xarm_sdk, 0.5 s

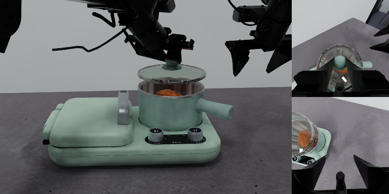R 413 -266 187, 44 12 -89, 26 -97 0, 87. L 448 -82 207, 57 -51 -64, -66 -75 1, 36. Camera -346 27 387, 94 -6 -32, -6 -100 0
right.set_servo_cartesian([413.0, -266.0, 187.1, 179.9, -27.0, 15.2])
right.set_gripper_position(846)
left.set_servo_cartesian([447.5, -82.1, 206.6, 179.5, -50.2, -40.9])
left.set_gripper_position(348)

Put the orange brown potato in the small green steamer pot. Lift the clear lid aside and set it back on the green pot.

right.set_servo_cartesian([411.5, -264.5, 188.4, 180.2, -27.0, 15.6])
right.set_gripper_position(850)
left.set_servo_cartesian([449.0, -82.0, 202.7, 179.4, -49.9, -40.0])
left.set_gripper_position(0)
